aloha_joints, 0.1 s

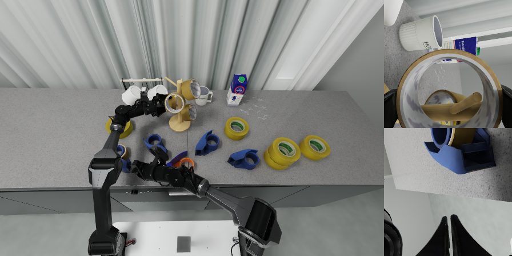R joints 59 103 -82 46 20 41, 241 197 137, 26 82 -51, -17 -48 -86, 0. L joints -3 138 -126 -85 60 11, 598 93 155, 52 -84 -17, -6 -23 97, 90. Camera 0 1 783, 57 -5 -82, -2 -100 4
[-0.051, 2.404, -2.197, -1.491, 1.049, 0.195, 0.91, 1.023, 1.793, -1.426, 0.795, 0.353, 0.716, 0.00]

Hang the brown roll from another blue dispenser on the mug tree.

[-0.052, 2.406, -2.192, -1.504, 1.067, 0.223, 0.79, 1.023, 1.793, -1.426, 0.795, 0.353, 0.716, 0.00]
